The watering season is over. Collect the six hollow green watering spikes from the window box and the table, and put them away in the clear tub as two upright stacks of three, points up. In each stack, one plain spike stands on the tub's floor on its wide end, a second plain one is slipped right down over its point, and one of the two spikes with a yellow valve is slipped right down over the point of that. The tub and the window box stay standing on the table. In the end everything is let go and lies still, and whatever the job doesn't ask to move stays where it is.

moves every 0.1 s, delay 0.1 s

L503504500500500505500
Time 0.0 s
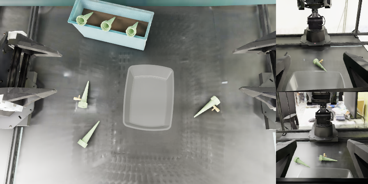C576 R543591284400491501501503600068 L458592283600497497497497400068

L506507501500500509500
L509513501500500519500
L511515503500500527500
L506520505500499533500
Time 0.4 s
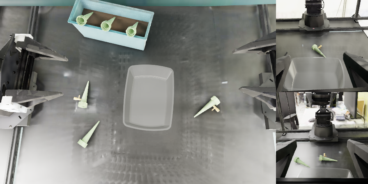C576 R543591284400491501501503600068 L460598283599515497497497400068

L501521507499499535500
L494522515497494534490
L491520521494490533490
L490516531493481528494
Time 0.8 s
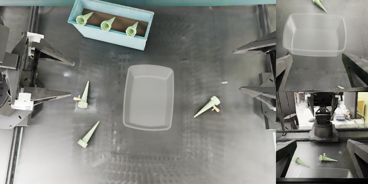C576 R543591284400491501501503600068 L459609285583556498502495400062

L490512539492473523500
L491509544494468517500
L491507546496467514500
L490506547499465511500
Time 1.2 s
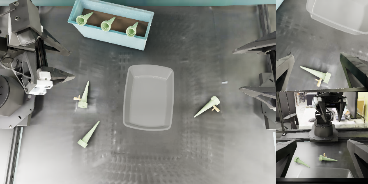C576 R543591284400491501501503600068 L455617297561578514536489407059

L490505548500464509500
L490504548503464507500
L490503550504463506500
L490503550507464504500
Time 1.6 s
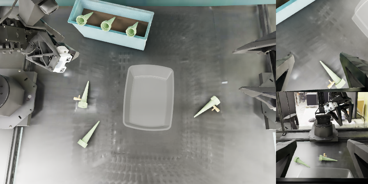C576 R543591284400491501501503600068 L451622315536585538577496436059

L490504551508464503500
L493509546508472502500
L496513541507479501500
L499514533505489500500
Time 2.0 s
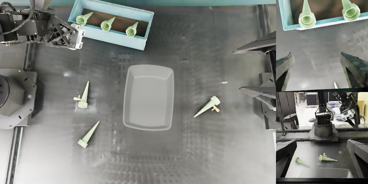C576 R543591284400491501501503600068 L449627328517584552594502465059

L502514525503495499500
L501508515502498499500
L498502508
L497498505
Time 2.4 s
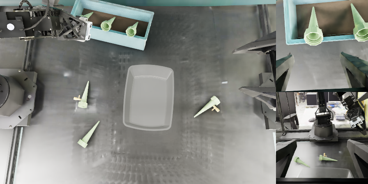C576 R543591284400491501501503600068 L450632335514582555596503471059

L497497504
L496497504
L497496504
L497497503
L498497502
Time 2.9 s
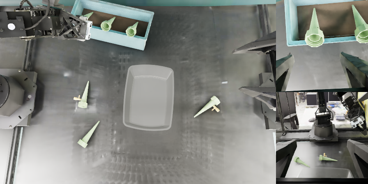C576 R543591284400491501501503600068 L449632336514582556596503472059

L498498501
L499498500
hold
hold
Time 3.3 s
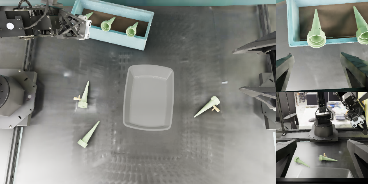C576 R543591284400491501501503600068 L449631336514582556596503472059

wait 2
L501505505
L502511510
L504519516
L505526518
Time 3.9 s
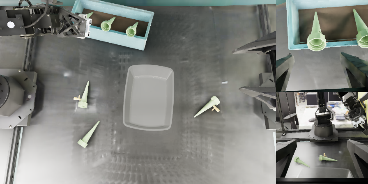C576 R543591284400491501501503600068 L450633339515581556596502472059

L504525515
L504521511
L502514506
L501508502
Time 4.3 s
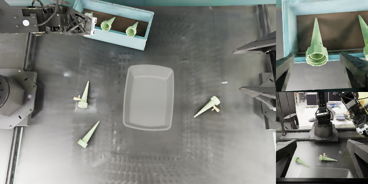C576 R543591284400491501501503600068 L451639343514581556596502472059

R496503504500502496500 L500505501
R492505509500503491500 L500504500
R487508518499507483500 L500504500
R484506526498509479500 L500504500
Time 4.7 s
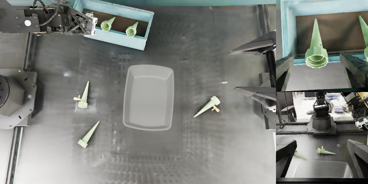C576 R541594285400500504504502600068 L451640343514581556596502472059

R485509532497512474500 L500503500500501501460
R488511536496513471500 L500502500500500501460
R494512539495514470479 L500501500500500500460
R498511541495514470479 L500501500500500500473
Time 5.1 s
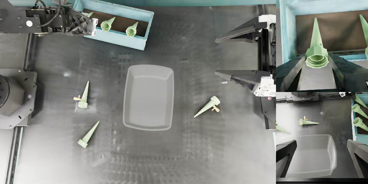C576 R537601296407534516518502598064 L451640343514581556596503472028

R501510539496509471488 L501500500500500500473
R501509536496504473500 L500501500500500500473
R499506528495496479500 L500491500
R495503521494490484500 L500481500
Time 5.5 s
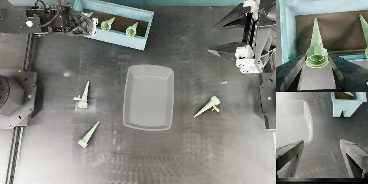C576 R537609309428566521526497597048 L451640343514581556596503472028

R493499515493484490500 L502467499501500500490
R492497511492482494500 L505454499503501499490
R491495509492480500500 L515457492509506501490
R490494508492479505500 L525465483515511504490
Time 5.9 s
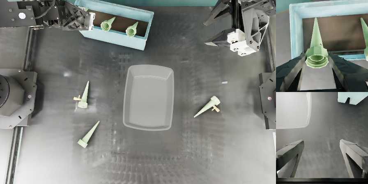C576 R535613315438578503505501600048 L450633343510581557596507473028

R489493508492478510500 L538474473523517505490
R488492508491478513500 L544479469529520504490
R488490507491478518500 L548484467533522501490
R488489506491479522500 L546488466534522499490
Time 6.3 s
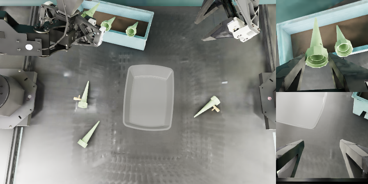C576 R532615318435573477476509597048 L462625335519564574589521460028

R488488506492480527500 L545491465533522496490
R488487506493482530500 L545490463532523493490
R487486506494486531500 L545491462529524488490
R486486505495489531500 L545491461527525484490
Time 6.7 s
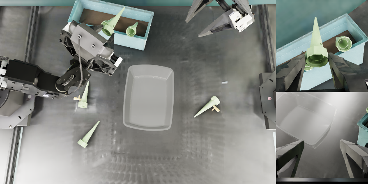C576 R529616321426550455451506587048 L477623323542532585579532449028

R483488499496494524500 L544492463523526480490
R481491494497497517500 L543494464519527478490
R481493488498499510500 L540496471512526476490
R480494482498499506500 L537498476506524475490
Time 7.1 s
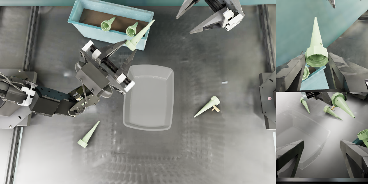C576 R523616323419530449445496584048 L493622311570498572569528433028

R487493486499499504500 L526498488502517480490
R494492490500499503500 L518496497500512484490
R498490494 L511493499499506490490
R500490495 L505492501500502495490
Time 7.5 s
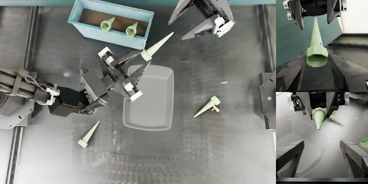C576 R519617320419528448445496584048 L501625306581482556559515420028

R500489495500499503500 L502491499500500497490
R500489495500499503500 L501491499500500497490
R500490495 L501491500500500497490
R500491496 L501491500500500497490
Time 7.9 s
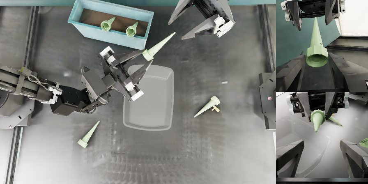C576 R519617320419527448445496584048 L502625306581481555558514420028

R500493496 L500492500
R500496498 L499493500
R500498500 L499494500
L500494500
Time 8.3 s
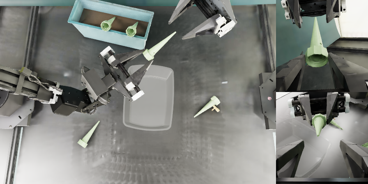C576 R519615319419526448445495583048 L502624306581480555558514420028

L500495500
L500496500
L499498500
hold
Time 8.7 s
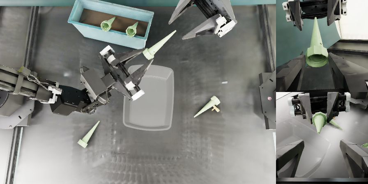C576 R519615319419526448445495583048 L502623306581479555558513420028

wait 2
R494502494
R488503487
R478506480500499499500
R472509478
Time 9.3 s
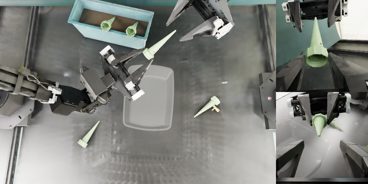C576 R517615317419526448445494583048 L502622306581479555558513420028

R475509482
R479509488
R488505496
R493502500
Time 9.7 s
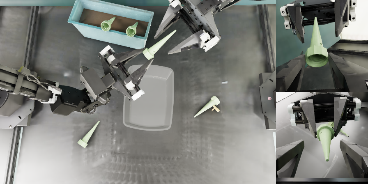C576 R509618309420527447444495583048 L502622306581479555558513420028

R496501503
R496501503
R496501502500500500460
R496501502500500500460
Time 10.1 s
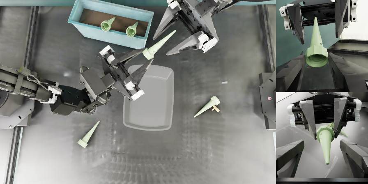C576 R509618309420527447444495583041 L502623306581479555558513420028

R498501502500500500465
R499501501500500500484
R499501500500500500489
R499500500500500500489
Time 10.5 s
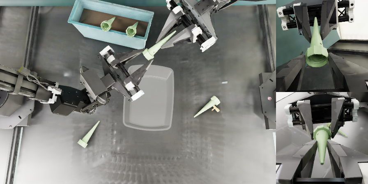C576 R508618310419527447444495583012 L502623306581479555558513419028

R500501500500500500489
L501500501500499500517
L501499501500499500517
L501500500500500500515
L502499499
L502498498
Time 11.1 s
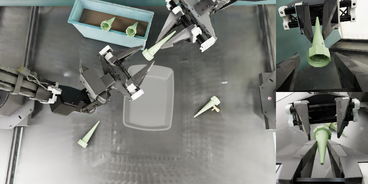C576 R508618310419527447444495583012 L502623306581479555558513420043

hold
hold
R505497504 L493502495
R510494506 L486504490
R509498500501497494490 L477505489500496502500
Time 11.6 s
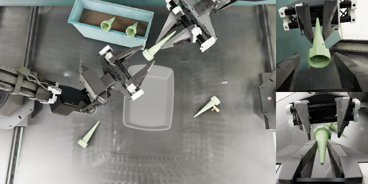C576 R509618310420527447444495582012 L501623306580479556559513420043

R508501493503494489490 L472504489500493504500
R502507480506490482490 L465500499497484509500
R498511469510486476490 L460496509494477513500
R494515462514486473490 L459495515488473516514
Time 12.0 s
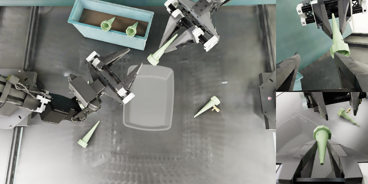C576 R510621307430540441437504578012 L492622305573484567568515429044

R492519461516487473490 L459498519482473517514
R492524463520490474490 L464498518476475515509
R491526464522491475490 L469499517472477513500
R489526464526494478490 L473501516469480511500
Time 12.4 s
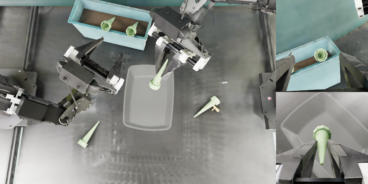C576 R508628292458570442430515569011 L478621312548513587585519450057

R487526464529495480490 L476502517468482509500
R485527466530497486490 L480504518466484507500
R484528468531497490490 L484504517465486506500
R486528479523498496490 L490507518465488503500
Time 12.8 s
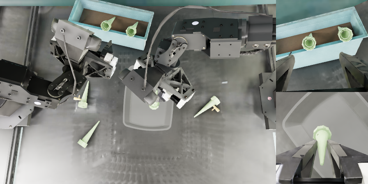C576 R504640276484594471429509570011 L469621320522555580593513465057

R489527489515498500490 L494509518466490501500
R492523501508500502490 L500514518475493499500
R495522506504501502490 L505517518482496498500
R500515506 L508520516491499498500
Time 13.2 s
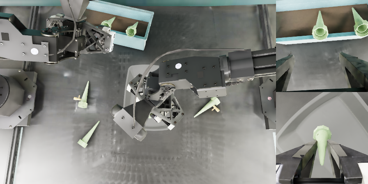C576 R501648272485597482428501569011 L466624326514577562596505472057

R501508504 L509523515496500500500
R501502504 L507518509
R501502504 L504513504
R502502504 L503509501
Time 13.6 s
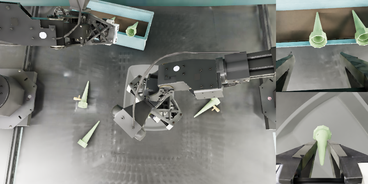C576 R501650272484597482428501569011 L468628330515580558596500474057

R501501504 L502509500
R501500504 L502508501
R501499502 L501506501
R500499502 L501504500
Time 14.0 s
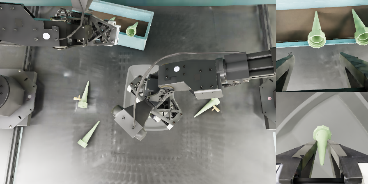C576 R501651272484597483428500569011 L468630330515581557596502473057

R500498501
R499498500
R500498501
R500498500
R500498501
R499498501
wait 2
R500498500
R499505500 L501506505
R500512500499500499490 L501511509
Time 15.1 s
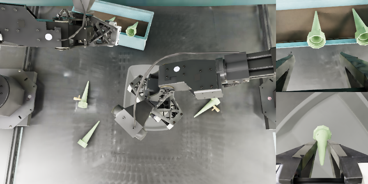C576 R501651273484597483428500569011 L469631331515581557596502472057

R500519500 L502519515
R501526500 L503525519
R502528500 L502522517
R502524500 L501517514
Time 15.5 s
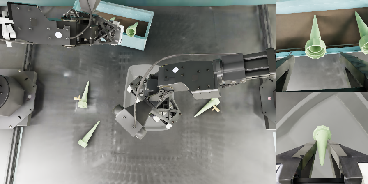C576 R501655273483597483428500569011 L470637335515581557596503471057

R502517499 L501509507
R502513499 L500504503
R502510499
R502510499
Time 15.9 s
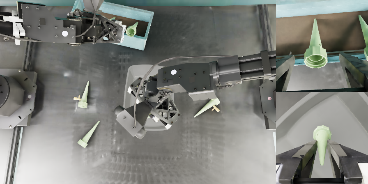C576 R501658273483597483428500569011 L470640338515581557596503471058

R503509499
R503509499
R502507499500500499527 L499500500500499499460
R502505500500501499527 L499500501500499499460
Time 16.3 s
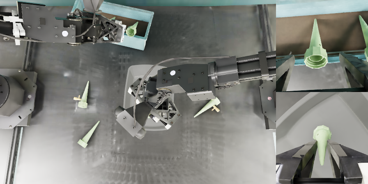C576 R501659273484597483428501569016 L470640338515581557596503472045

R500502499500500500521 L499499500500500499460
R500501499 L500499500500500500473
L500499500500500500473
L499499499500500500473
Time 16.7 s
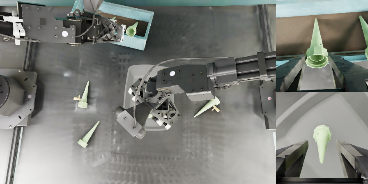C576 R501660273484597483428501570037 L470641338515580558596502472028

hold
R501490501
R503482503
R505464508499500500500 L500490499
R505447514498501502500 L501482500
R511438530490501504500 L503467499
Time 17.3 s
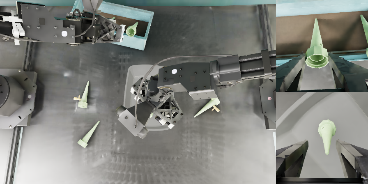C576 R504656274488598482428504569037 L469640338514581557596503473028

R515436543482501506500 L505455499502501499490
R521441557475503510511 L510458491509504501490
R525445561471504513511 L512466484515507504490
R526449559471504520506 L521473472524512505490
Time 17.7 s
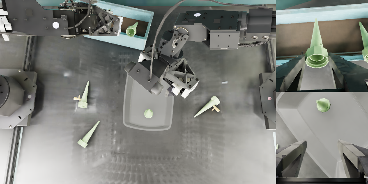C576 R510638289482590461427514567044 L469630337511578561596508472028

R527451557472504525500 L526476467530514504490
R524454552477506531500 L528482466534516502490
R522457550480507533500 L526489466535516502490
R518460543484509534500 L526492467535517498490
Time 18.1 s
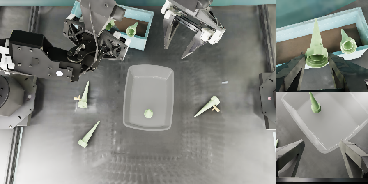C576 R519624310455565439426512566047 L477622327520554582590522464028

R516463539487509533500 L526493466534518496490
R506474523491508526500 L528494465532520492490
R497483510494506519500 L529493465530521489490
R487494494496503510500 L531497467526522485490
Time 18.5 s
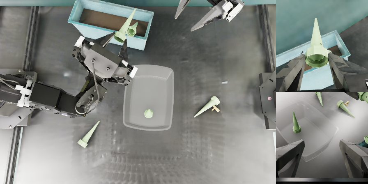C576 R523613323429535439433494574047 L486619315543513589584530455028

R483501486498501504500 L532500469524524483490
R486502486 L534506476517525481490
R492501490 L535510482511526481490
R498499496 L528511493505520486490
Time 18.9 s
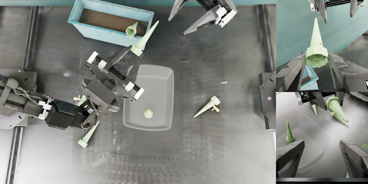C576 R519614320427533440434492575047 L498620305566483573575521437028

R499499498 L520510502502513490490
L511506503501507495490
R499499498 L505502501501503497490
L503500498
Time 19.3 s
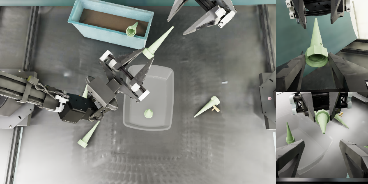C576 R519614320427532440434492575047 L503622306572477565569516430028

L501500498
hold
hold
R493503494
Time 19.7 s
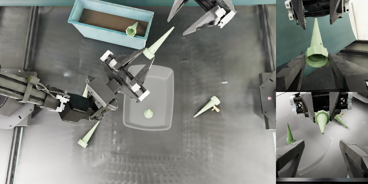C576 R519614320427531439434493575047 L503622306572476565569516429028

R486505488
R477508481
R473510477500499500500
R477510480
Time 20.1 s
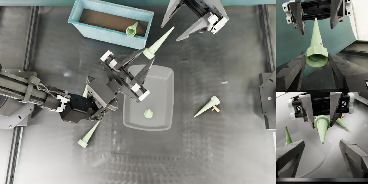C576 R513615316427531439434493575047 L503622306572476565569516429028

R482508485
R490504494
R496502499
hold
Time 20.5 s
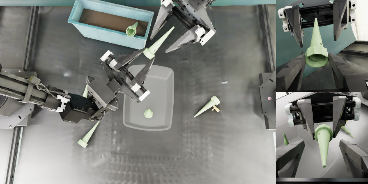C576 R508618310428531438433493574047 L503622306572476565569516429028

hold
R500500500500501500460
R500499501500501501460
R500499500500500500466
